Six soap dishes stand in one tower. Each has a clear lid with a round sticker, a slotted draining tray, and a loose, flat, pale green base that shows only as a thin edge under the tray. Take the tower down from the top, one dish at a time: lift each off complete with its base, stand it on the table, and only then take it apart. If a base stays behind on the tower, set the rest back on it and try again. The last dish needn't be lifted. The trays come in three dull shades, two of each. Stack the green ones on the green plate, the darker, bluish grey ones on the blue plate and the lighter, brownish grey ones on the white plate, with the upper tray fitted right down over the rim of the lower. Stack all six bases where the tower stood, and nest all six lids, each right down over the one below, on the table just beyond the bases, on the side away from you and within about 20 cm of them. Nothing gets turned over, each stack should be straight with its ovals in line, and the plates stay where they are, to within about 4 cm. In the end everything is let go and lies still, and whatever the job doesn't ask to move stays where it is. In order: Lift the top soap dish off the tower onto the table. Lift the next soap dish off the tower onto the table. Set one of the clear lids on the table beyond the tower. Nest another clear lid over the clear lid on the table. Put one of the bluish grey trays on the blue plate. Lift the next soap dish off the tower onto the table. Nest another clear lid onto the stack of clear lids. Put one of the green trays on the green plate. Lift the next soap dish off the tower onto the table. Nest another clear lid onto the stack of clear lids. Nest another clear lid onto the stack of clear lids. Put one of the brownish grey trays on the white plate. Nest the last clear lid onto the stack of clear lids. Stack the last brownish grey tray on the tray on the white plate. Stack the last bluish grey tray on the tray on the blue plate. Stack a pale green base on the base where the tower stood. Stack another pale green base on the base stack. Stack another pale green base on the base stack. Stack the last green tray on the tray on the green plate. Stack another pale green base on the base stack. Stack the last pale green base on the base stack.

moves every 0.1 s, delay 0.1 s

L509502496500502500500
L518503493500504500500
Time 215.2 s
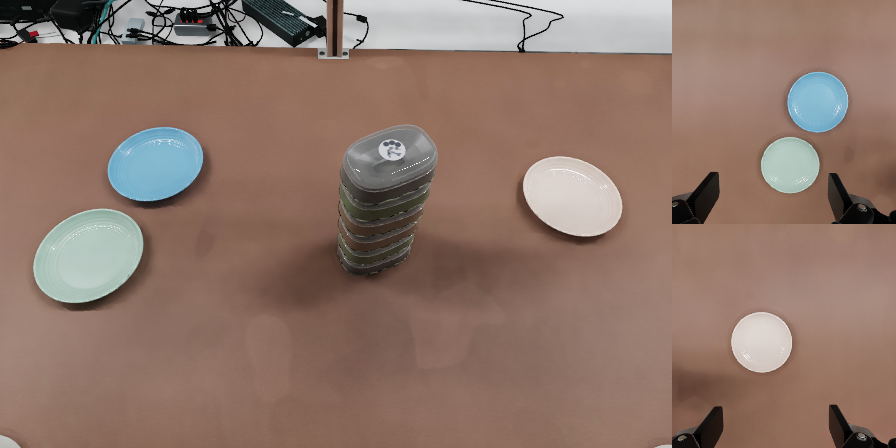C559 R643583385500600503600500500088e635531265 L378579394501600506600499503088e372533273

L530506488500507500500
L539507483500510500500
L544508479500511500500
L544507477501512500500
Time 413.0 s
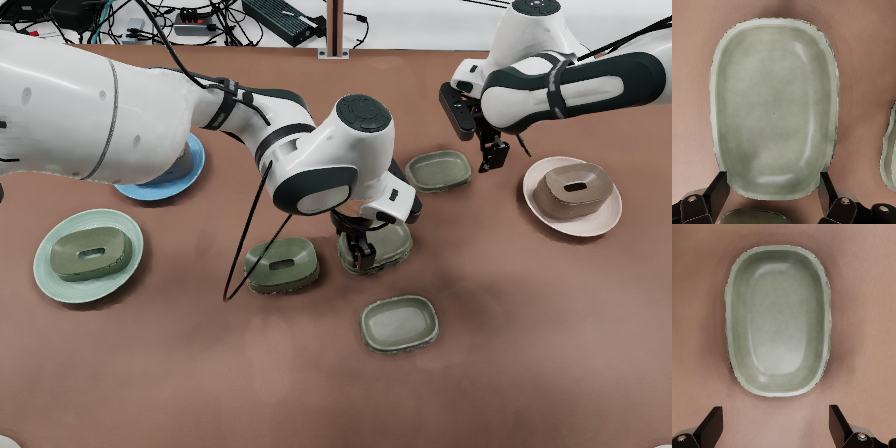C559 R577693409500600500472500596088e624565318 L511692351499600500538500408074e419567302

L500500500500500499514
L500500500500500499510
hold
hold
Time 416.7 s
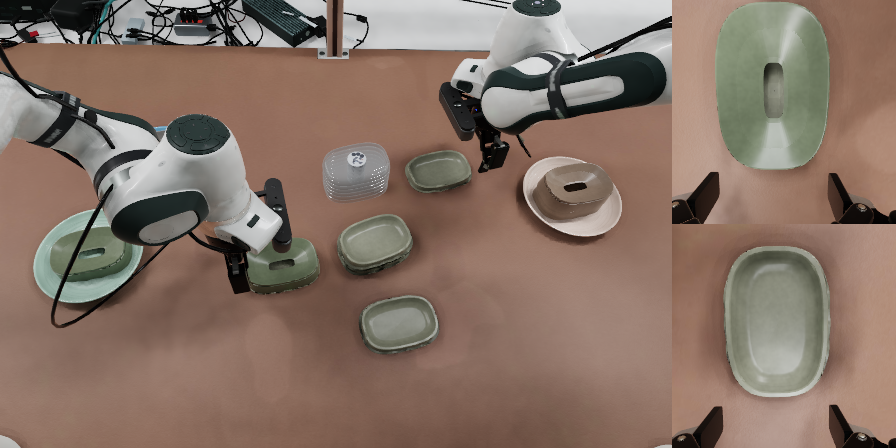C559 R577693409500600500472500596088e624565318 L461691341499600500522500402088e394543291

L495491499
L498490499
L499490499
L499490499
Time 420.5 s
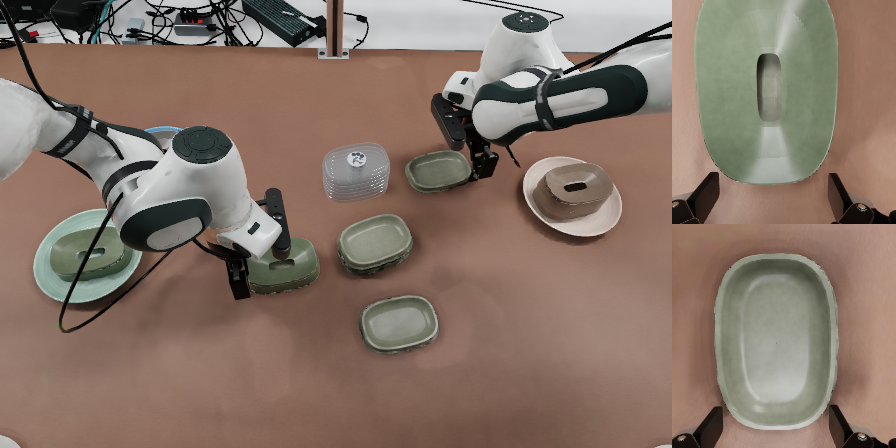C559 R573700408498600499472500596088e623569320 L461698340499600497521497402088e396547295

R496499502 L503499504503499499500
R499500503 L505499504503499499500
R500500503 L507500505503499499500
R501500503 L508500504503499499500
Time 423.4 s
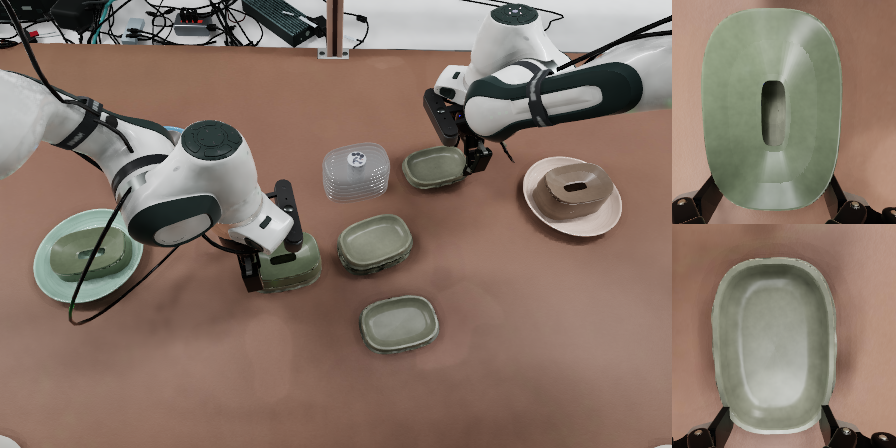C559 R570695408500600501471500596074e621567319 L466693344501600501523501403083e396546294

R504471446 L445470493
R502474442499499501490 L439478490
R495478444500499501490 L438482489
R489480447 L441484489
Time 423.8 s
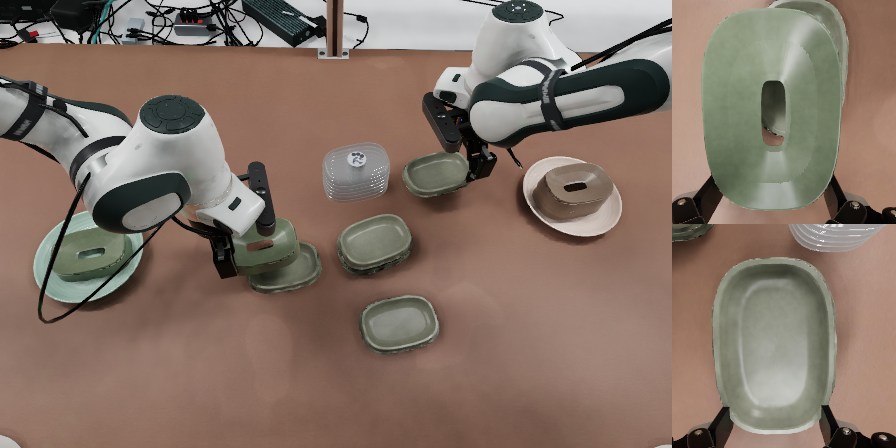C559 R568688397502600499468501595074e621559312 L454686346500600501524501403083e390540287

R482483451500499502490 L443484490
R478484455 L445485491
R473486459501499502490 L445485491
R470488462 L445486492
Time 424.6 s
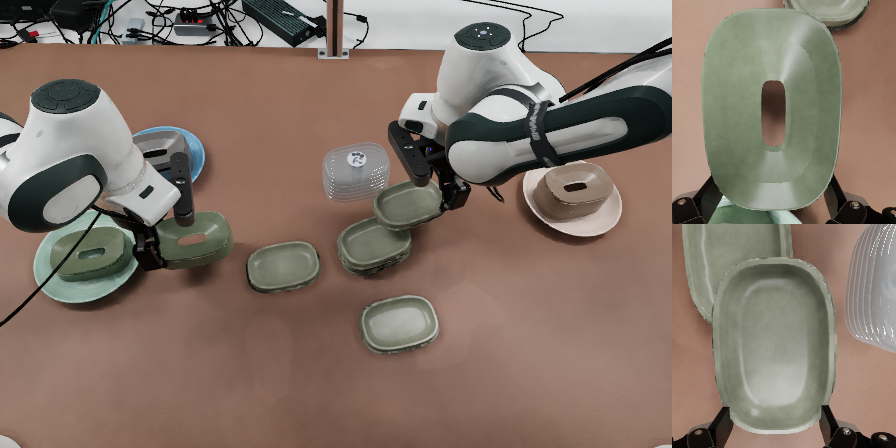C559 R550684376502600499463501593074e617552304 L424682346499600499523499403083e381534275

R470491467501499502490 L446491493
R470491467 L446491493
R474496470 L447492493
R478501473501500501490 L447493494
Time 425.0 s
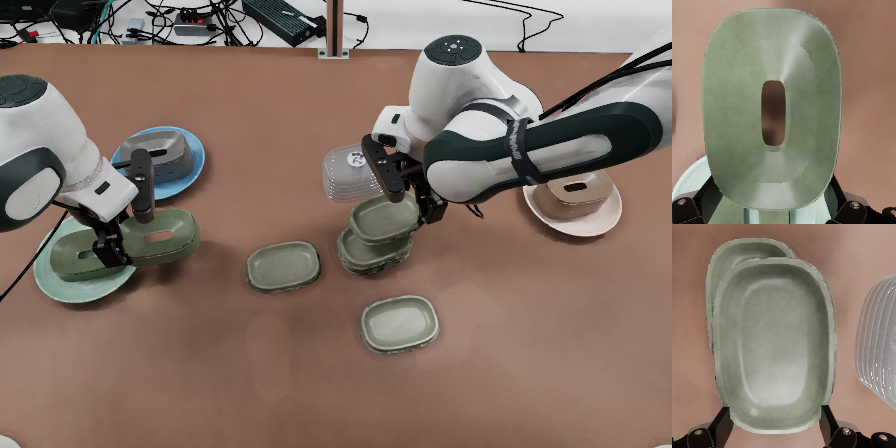C559 R539683368501600499461501592074e613552302 L409681347499600499523499403083e379532270

R488508482 L448494494
R497514489 L449494494
R504517495 L449495493
R507519498 L450496493
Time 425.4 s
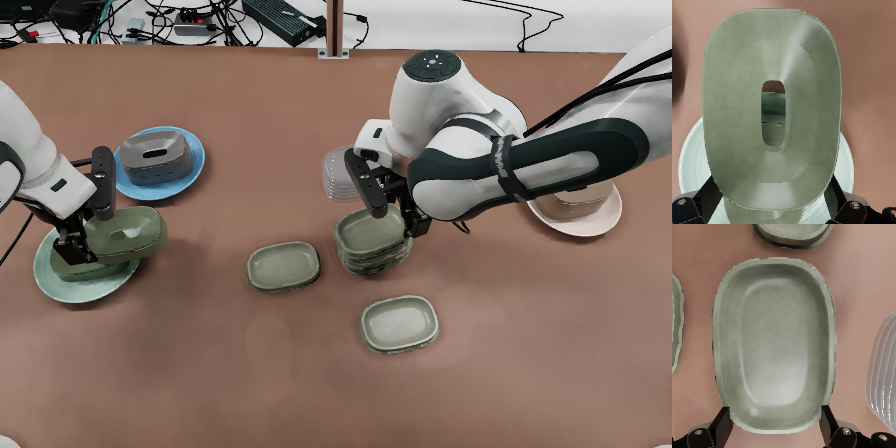C559 R533684362501600499460502592074e610552301 L394681348499600499523499403083e376532268

R506515500 L465495492
R504509499 L468496492
R503504499 L472497493
R502501499 L473497493
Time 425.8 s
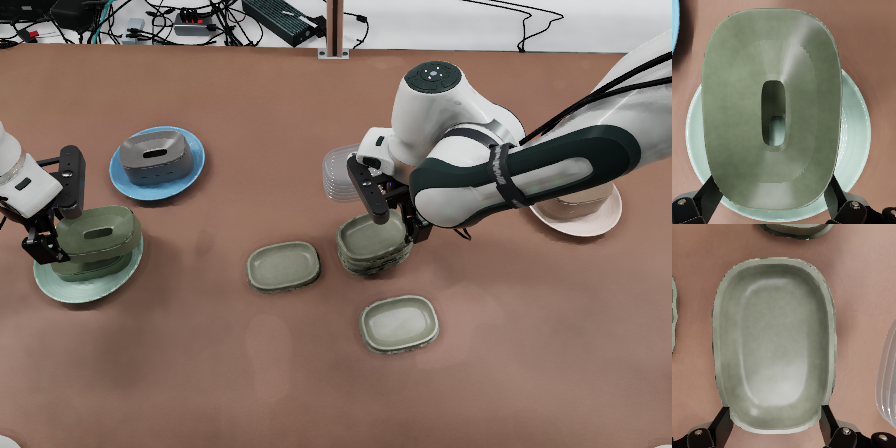C559 R535688362501600498461502592074e610553303 L383682349499600499524499403083e374531268

R502500500 L476502493
R502500500 L481506492
R503500499 L487509492
R504500498 L491509492
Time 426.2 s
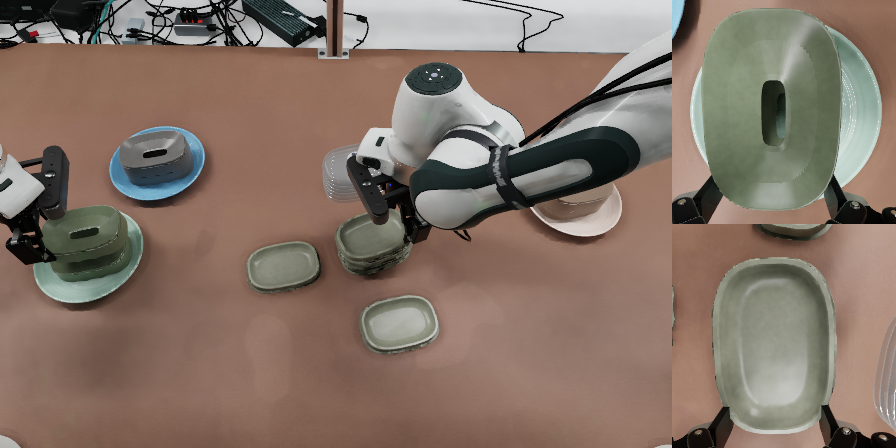C559 R534689363500600499461501592074e610553303 L377683349500600500524500403083e373531268

R504498498 L494510493
R504498498 L495511494
R504498498 L495512494
R504498499 L495511494
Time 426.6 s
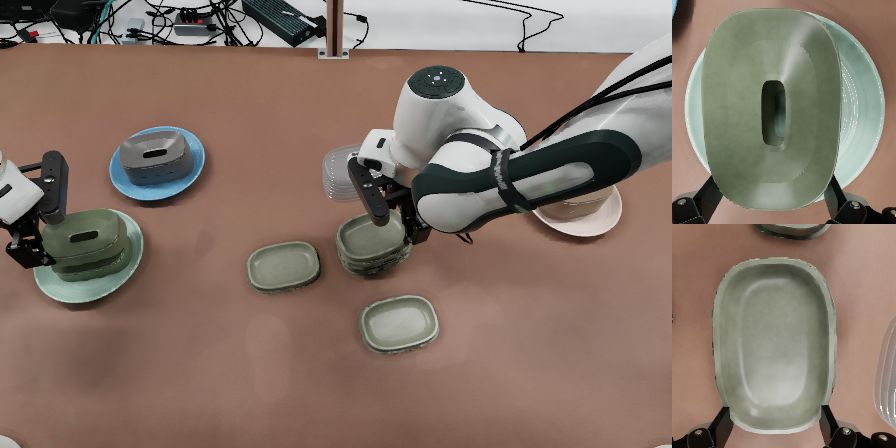C559 R534689362499600500461500592074e610553303 L376685348500600500524500403083e372532270

R502498499 L495511493
R501498500 L495510492
R499498501 L495508493
R499498501 L495505493
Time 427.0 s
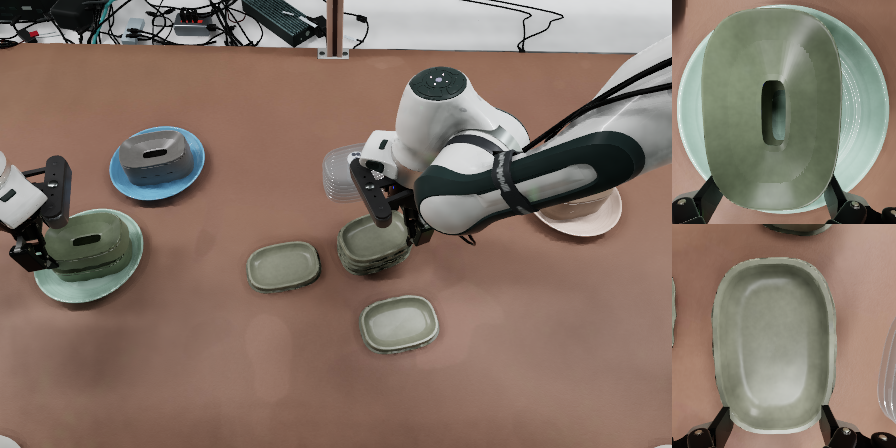C559 R535689362500600500461500592074e610552302 L376687348500600500523500403083e372532272

R499499501 L495503494
L495502494
L495502494
L495502494
L495501495
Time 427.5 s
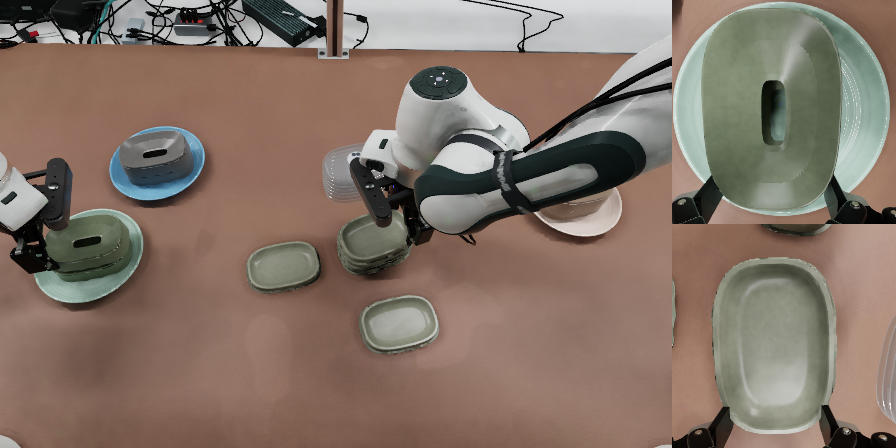C559 R535688362500600500461500592074e610552302 L376688347500600500523500403083e372533273

L496500496
L498499498
hold
L501498500
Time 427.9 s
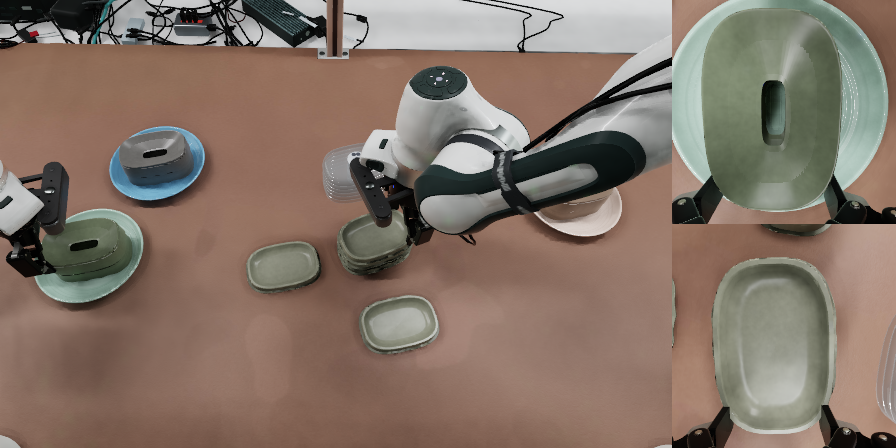C559 R535688362500600500461500592074e610552302 L375689346500600500523500403083e371533273

L501498500
L501498500
L501498500
L501498500
L501498500
L501498500
L501498500
L501498500
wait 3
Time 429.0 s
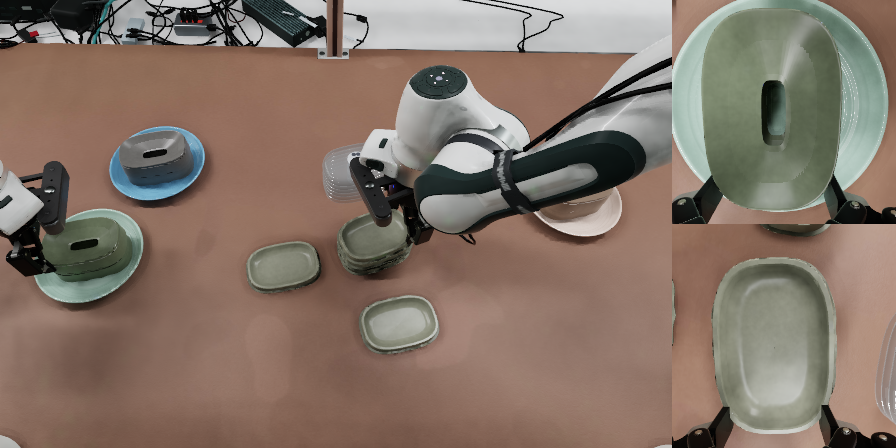C559 R535688362500600500461500592074e610552302 L375688347500600500522500402083e372532273

hold
L500500498
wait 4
R499500500500500500514 L500503500
R499500500500500500514 L500505499
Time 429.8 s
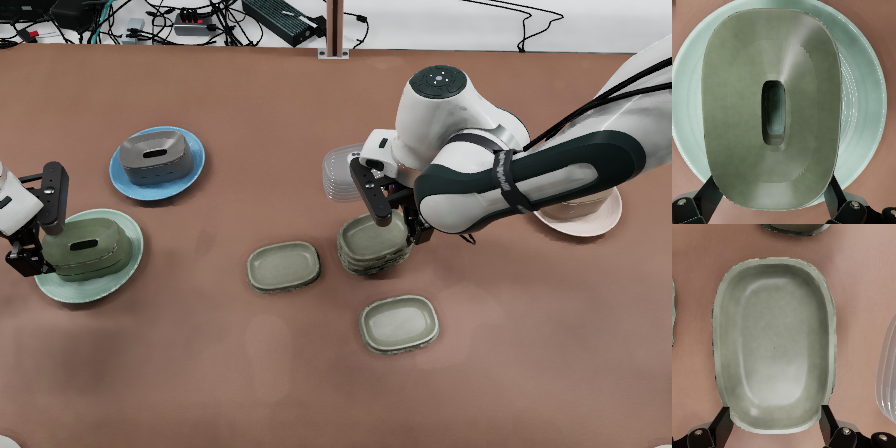C559 R535688362500600500461500592074e610552302 L375688346500600500522500402083e372532272

R499500500500500500514 L500505500
R499501500500500500510 L500505500
R507497501 L500504501
R515493503 L500504502
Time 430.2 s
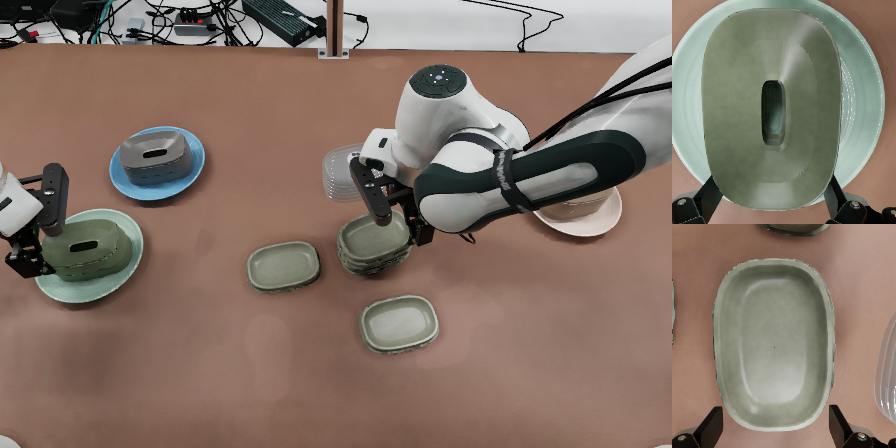C559 R535688362500600500461500592088e610552302 L375689346500600500522500402083e372532272

R520486497 L500504502
R524478491 L500504502
R525478476499501500500 L500508502
R524481461499502501500 L500512502
R523487451499503501500 L500512502
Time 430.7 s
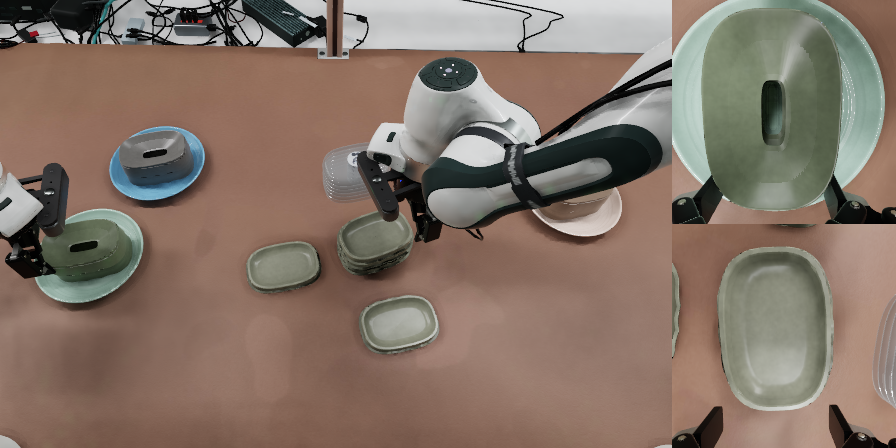C559 R539685362501600500463500593088e612550299 L375689346500600500522500402083e372532272

R523491447500504501500 L500511502
R522495447501505501500 L500509502
R521497449501506502500 L500509501
R521500451501507502500 L500509501
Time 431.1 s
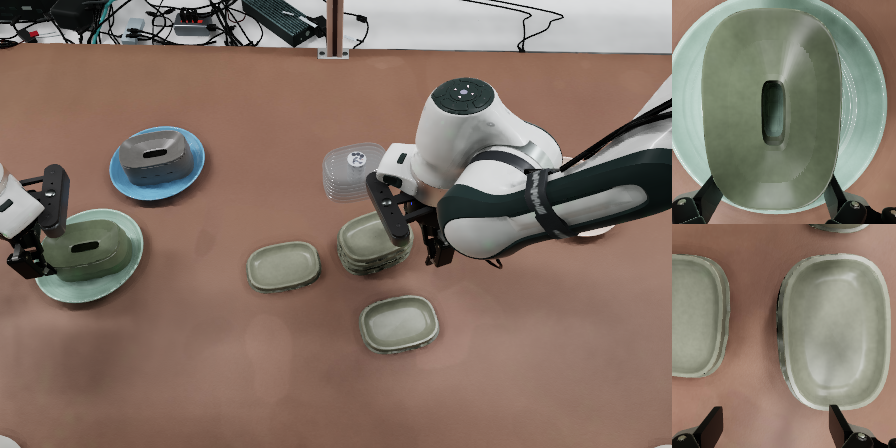C559 R542684348502600499465502594088e614544292 L375689346500600501522501402083e372533273

R520501453501507502500 L500509501
R519507456502507502500 L500509501
R517510461502506502500 L500509501
R514509470502505502500 L500509501
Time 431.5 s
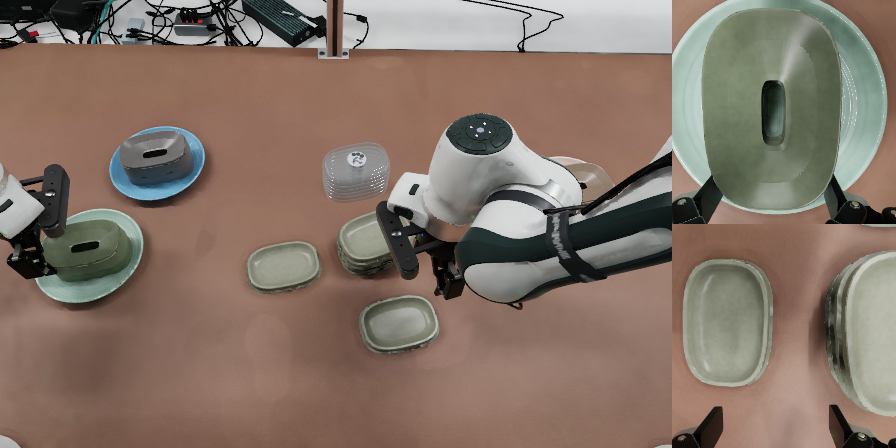C559 R546686335502600499470502595088e615540286 L375689346500600501522501402083e372533273

R512509475502504502500 L500509501
R510507480502504502500 L500509501
R509506484502504502500 L500509501
R509505486503503502500 L500509501
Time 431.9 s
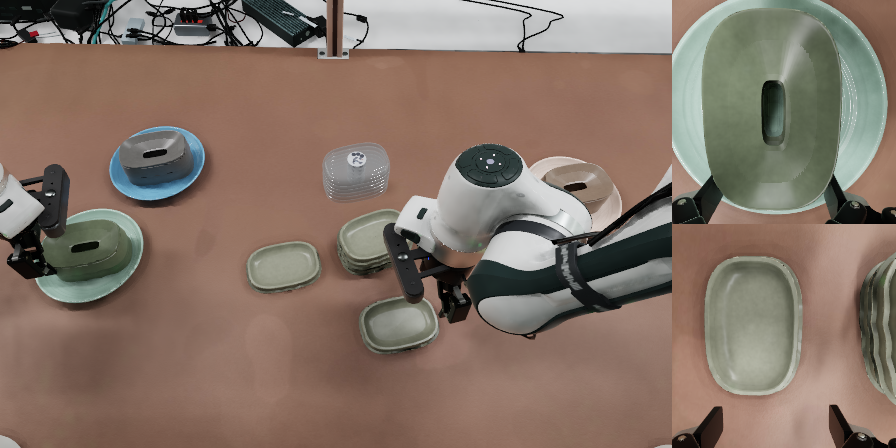C559 R548690328501600498473503596088e614540284 L375689346500600501522501402083e372533273

R508502490503502501500 L500509501
R507502492503501501500 L500509501
R507502493503501501500 L500509501
R507502494503501501500 L500509501
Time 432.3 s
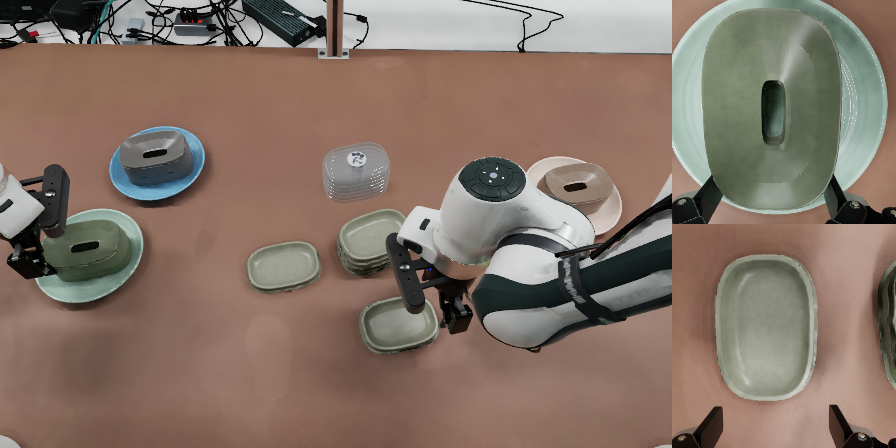C559 R549692325501600497475503597088e614540284 L375689346500600501522501402083e372533273

R508503493503501501500 L500509501
R508503494504501501500 L500509501
R507502496504501501500 L500509501
R506501498503500501500 L500509501
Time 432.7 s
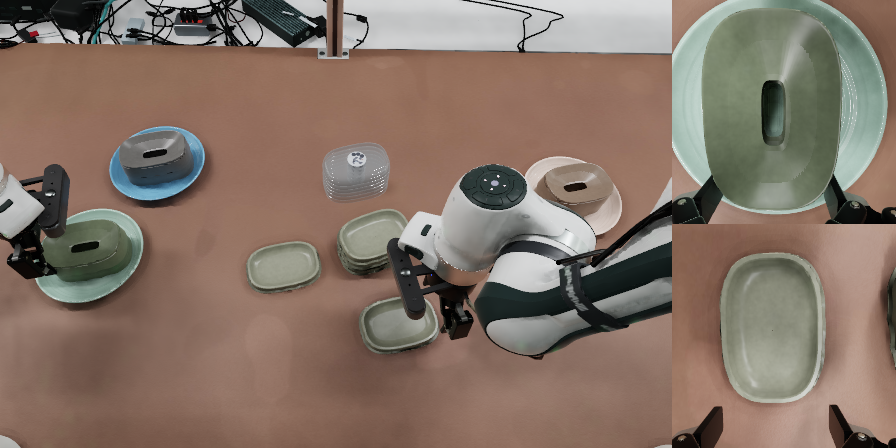C559 R549693323501600497477503597088e614540284 L375689346500600501522501402083e372533273

R506499499503500501500 L500509501
R505499500503500502500 L500509501
R505499500503500502500 L500509501
R505499500503500501500 L500509501
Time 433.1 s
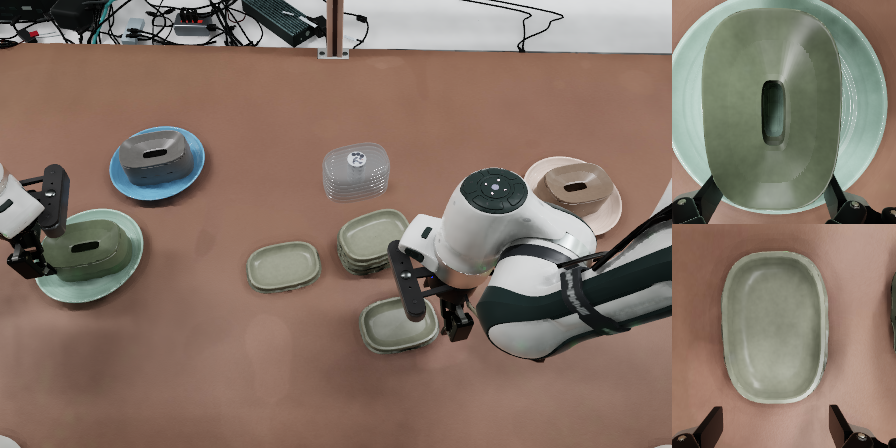C559 R549694322501600497477503597088e613540284 L375689346500600501522501402083e372533273

R506498500 L500509501
R505497500 L500509501
R503496500 L500509501
R502496500 L500509501
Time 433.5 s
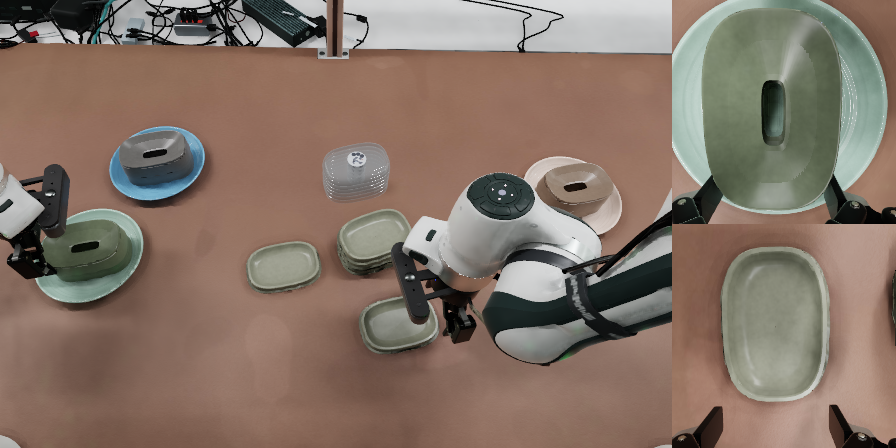C559 R550694322500600499477501597088e614539283 L375689346500600501522501402083e372533273

R501497500 L500509501
L500509501
L500509501
L500509501
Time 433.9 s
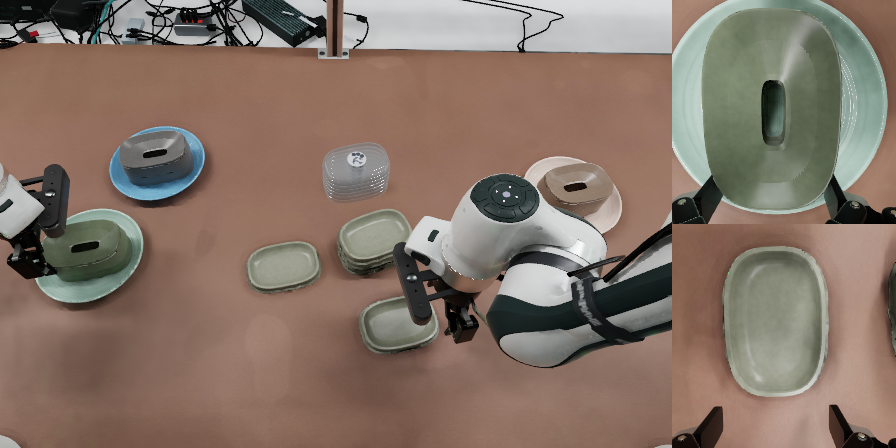C559 R551693322500600501477500597088e614539282 L375689346500600501522501402083e372533273

L500509501
L500509501
L500509501
L500509501
L500509501
L500509501
L500509501
L500509501
L500509501
L500509501
L500509501
L500500500
L500490498
L499477499
L499463500
L496460513
R499500502 L494461527
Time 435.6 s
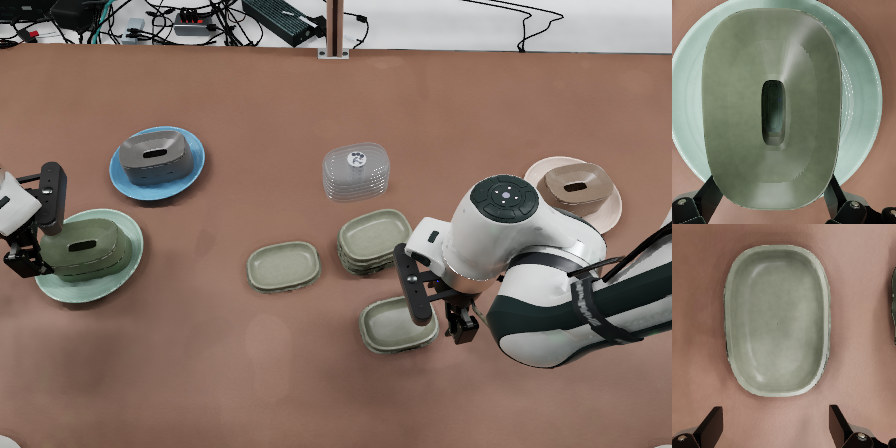C559 R551693322501600500477500597088e614539282 L374686346500600500523500403083e372532271

R499499502 L493471537
R499499502 L492483540
R499499502 L492492534
R499499502 L493499530497501499490
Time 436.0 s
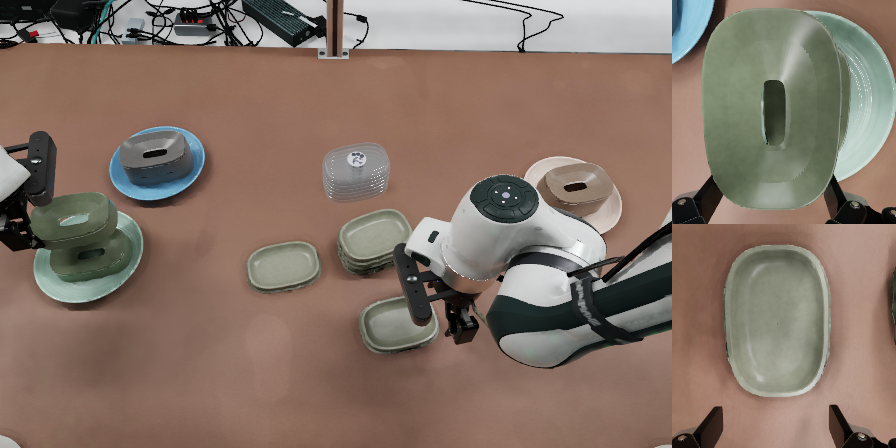C559 R551693322500600500477500597088e614539282 L373677354499600502524503403083e372531267

L493504527497501499490
L494504525497501499490
L494504522497502499490
L494502518497502500490
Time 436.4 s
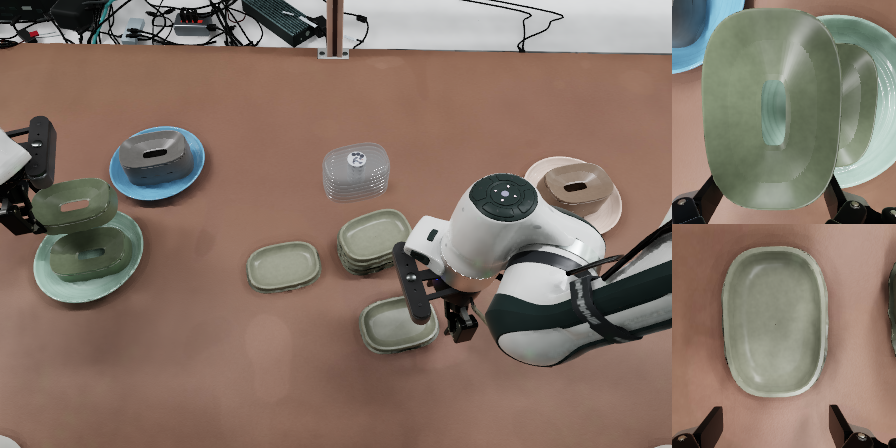C559 R551693322500600500477500597088e614539282 L372677361500600502525502403083e371532271

L495501515497502500490
L495500514497502500490
L494500514497503500490
L494500515498503500490
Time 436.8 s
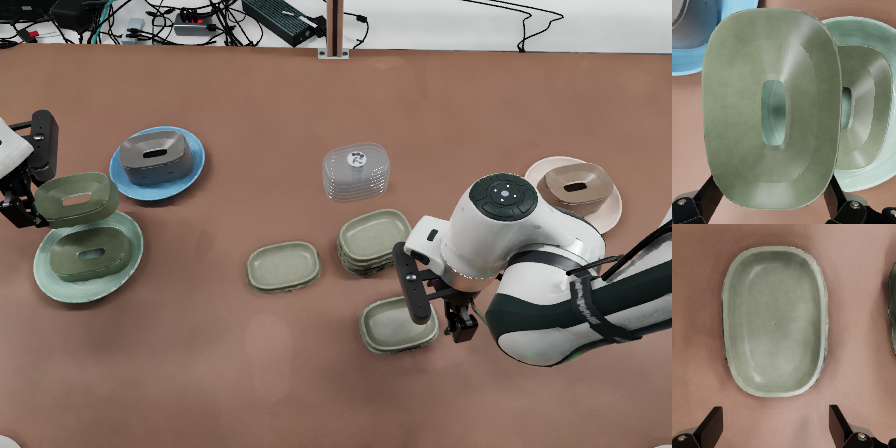C559 R551693322501600500477500597088e614539282 L371678364500600502525502403083e371533275

L494500514498503500490
L495501511498502501490
L495501508497502501490
L496501506497502501490
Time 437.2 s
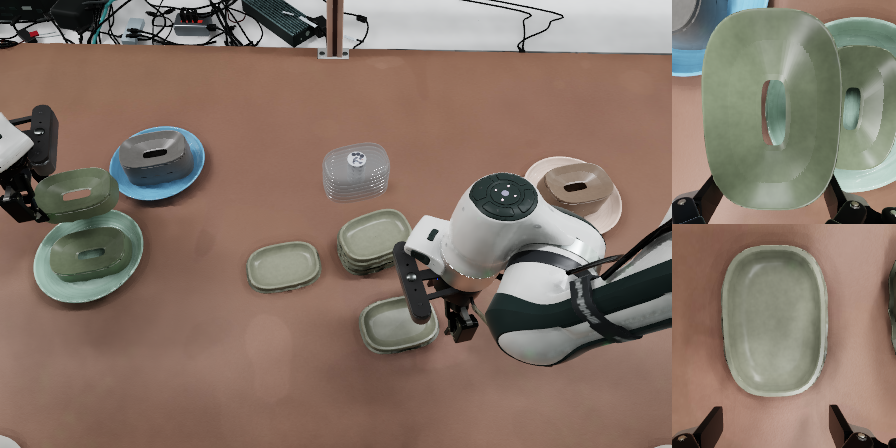C559 R551693322501600500477500597088e614539282 L371678367501600502525502403083e370534276

L496500506497502501490
L496500506498502501490
L496500505498502501490
L496500505
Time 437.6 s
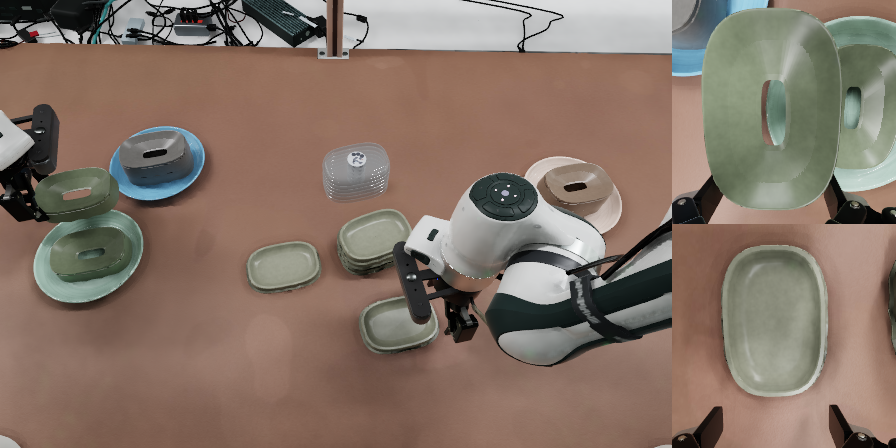C559 R551693322501600500477500597088e614539282 L370678367500600501524501403083e370534277

L498501503
L499501502
hold
hold
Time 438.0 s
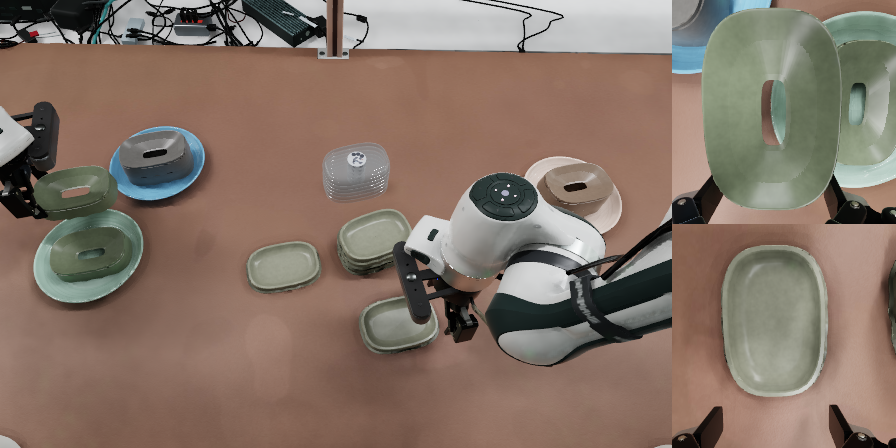C559 R551693322501600500477500597088e614539282 L369678368500600500524500403083e370534279

hold
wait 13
L502500491
L504501483
L506502472
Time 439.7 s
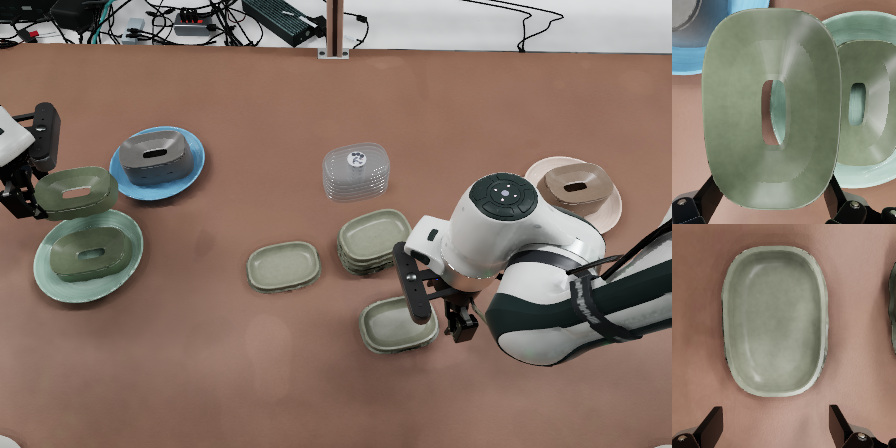C559 R551693322501600500477500597088e614539282 L370678368500600499523499403083e370534278

L508503464
L510503459
L511503457
L509502468502498499490
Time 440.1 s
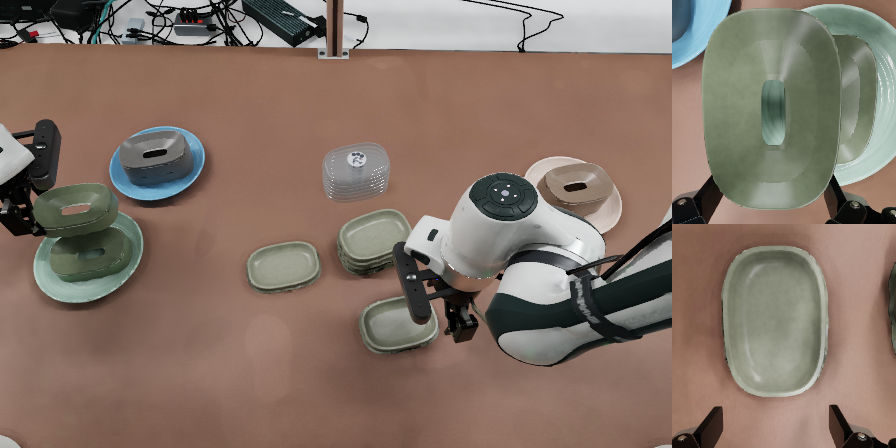C559 R551693322501600500477500597088e614539282 L371680359499600497521498402083e371533274

L509503471503497499490
L509503476503497499490
L509504479503497499490
L509508485502497499490
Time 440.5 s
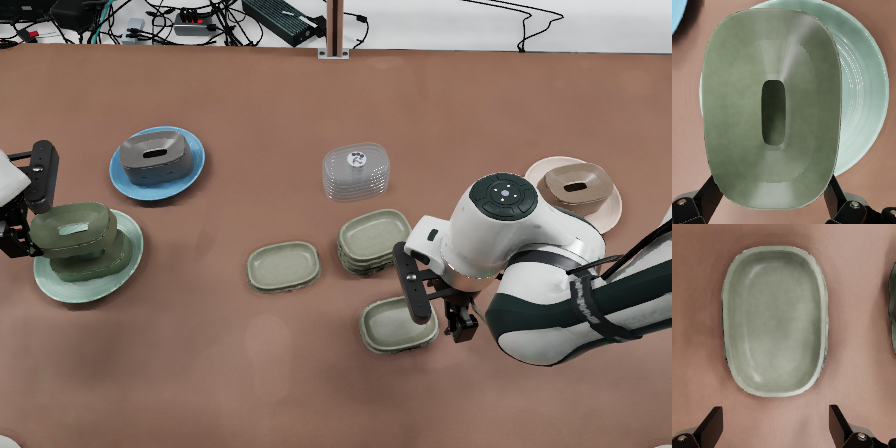C559 R551693322501600500477500597088e614539282 L372681350499600498520498402083e372532268

L508510491502497499490
L507512495502496499490
L506509498502496499490
L506511499502496499490
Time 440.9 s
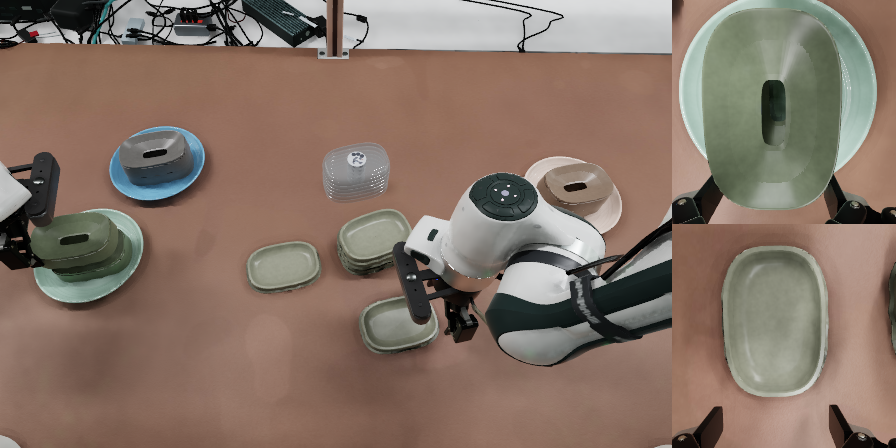C559 R551693322501600500477500597088e614539282 L373683346499600498520499402083e372531267

L506512500501496499490
L506514501501497499490
L506515501501497499490
L506517501501497499490
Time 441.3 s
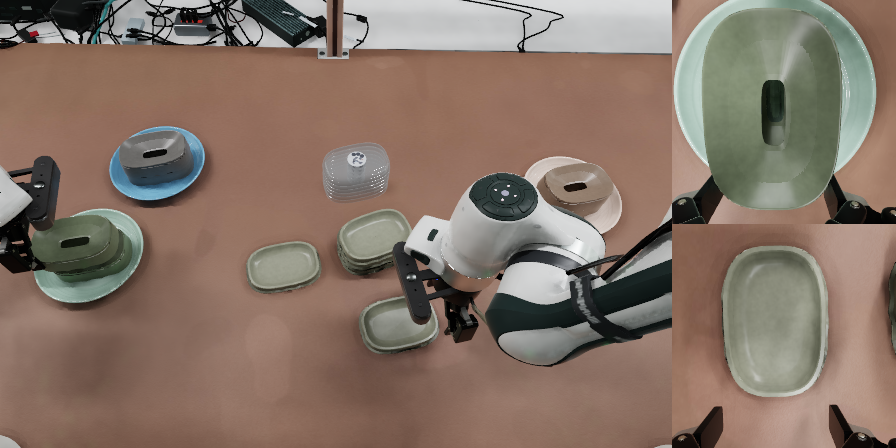C559 R551693322501600500477500597088e614539282 L373684346499600499521499402083e372531268

L505515501501497499490
L505512501501497499490
L504510502501497499490
L504508502501497499490
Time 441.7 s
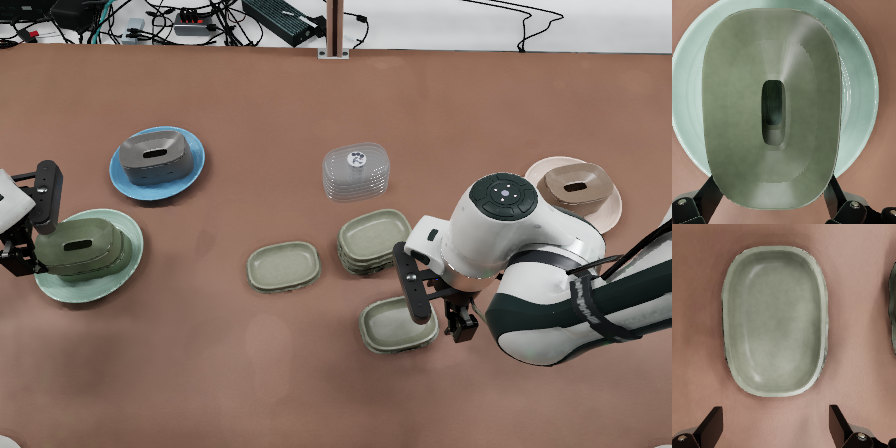C559 R551693322501600500477500597088e614539282 L373686345499600499521499402083e372532270

L504507502501497499490
L504507502501497499490
L504507501
L503506501
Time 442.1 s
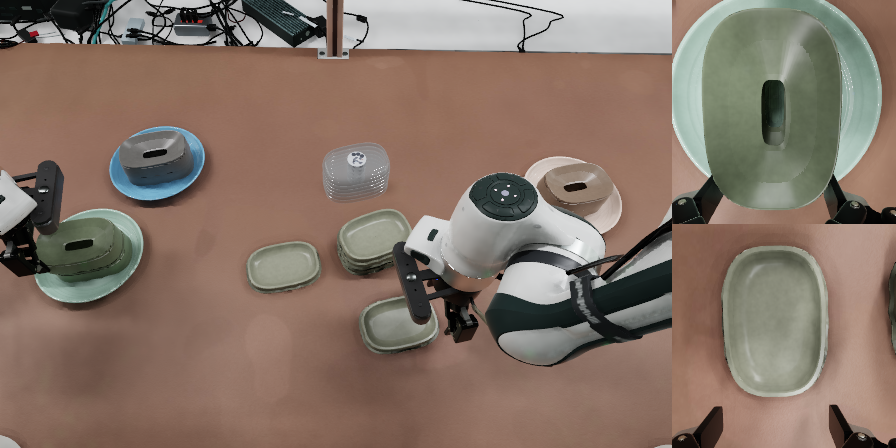C559 R551693322501600500477500597088e614539282 L374687346500600500522500402083e372532270

L502504501
L500501501
L498499501
L498498502
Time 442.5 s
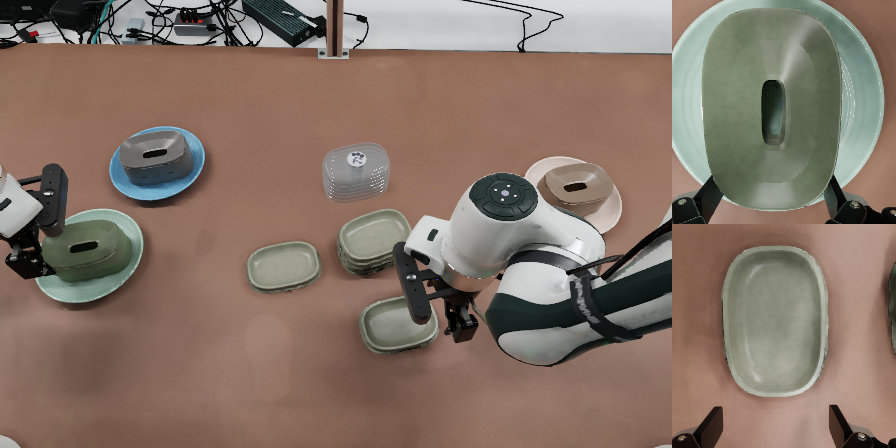C559 R551693322501600500477500597088e614539282 L375689345500600500523500403083e372532272

L499497502
L500497502
L500497502
L500497501
L500498501
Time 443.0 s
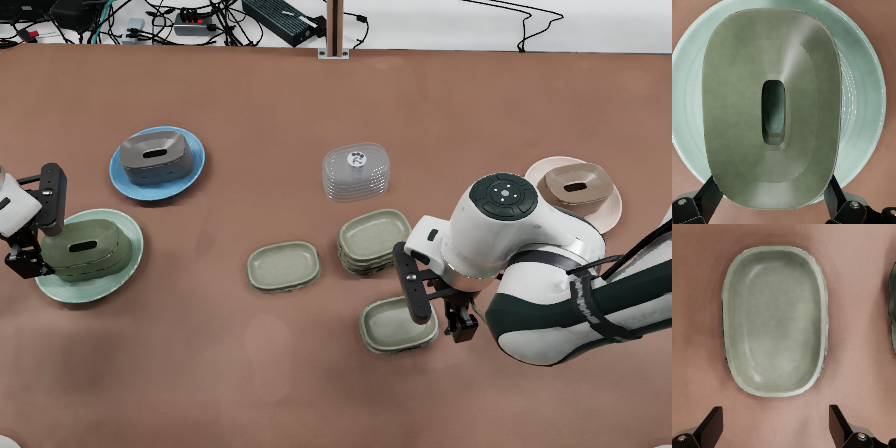C559 R551693322501600500477500597088e614539282 L374689346500600500524500403083e371532272

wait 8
L499501498
L499503498
L499503498
L499503498
L499503498
L499503498
L499503498
L499503498
L499506498
L499509498
L499510499
L499509501
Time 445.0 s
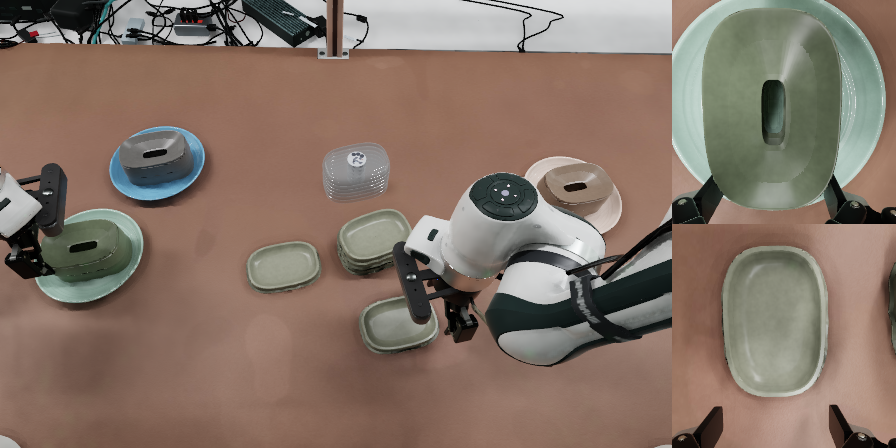C559 R551693322500600500477500597088e614539282 L374689345500600500523500403082e371532273

L499508502
L499506503
L498505504
L498504504
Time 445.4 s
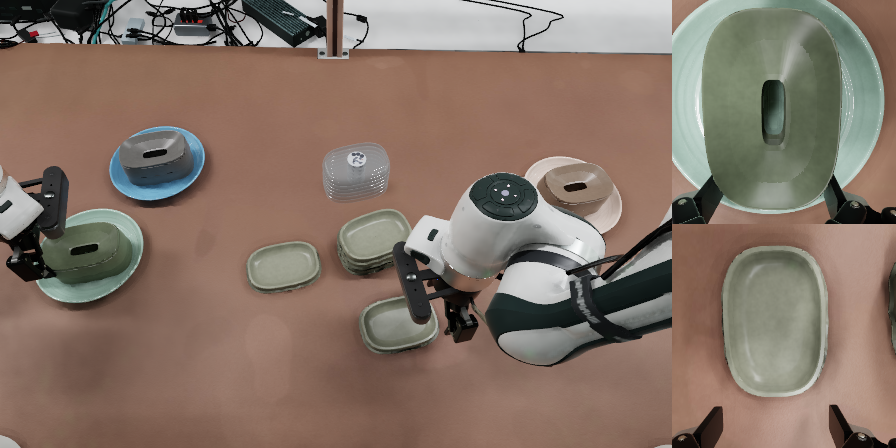C559 R551693322500600500477500597088e614539282 L375690345501600499523499403082e371533274

L498504504
L498504503
L498504502
L498503501
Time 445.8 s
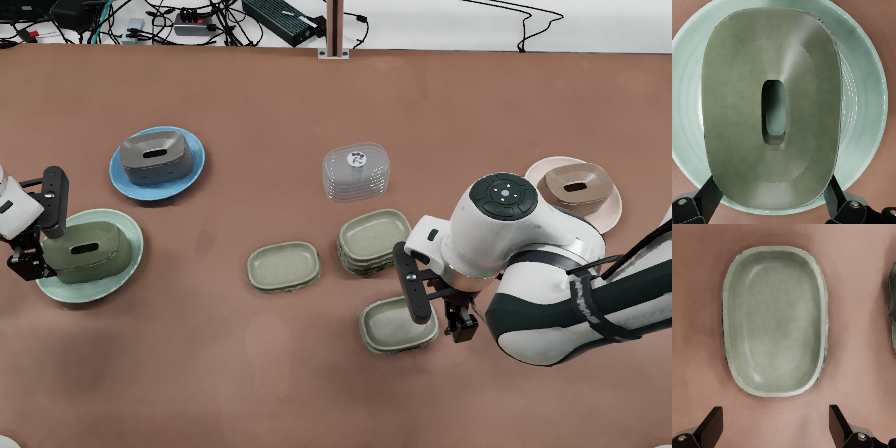C559 R551693322500600500477500597088e614539282 L375690345501600500523500403082e371533274

L498503501
L499503501
L499503501
L499503500
R498509501 L499503500499499500514
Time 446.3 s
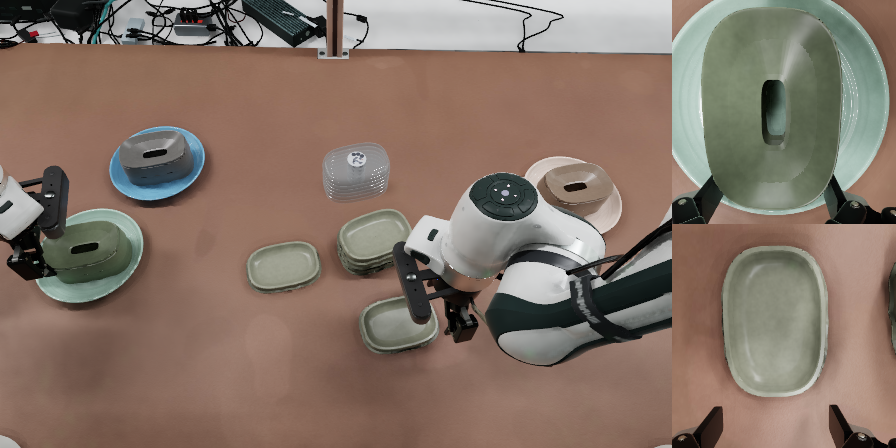C559 R551693322500600500477500597088e614539282 L374690346500600500523500403082e371533274

R496517503 L499503500499499500506
R493521502 L499503500499499500506
R492523501 L499503500
R489518501 L493496498
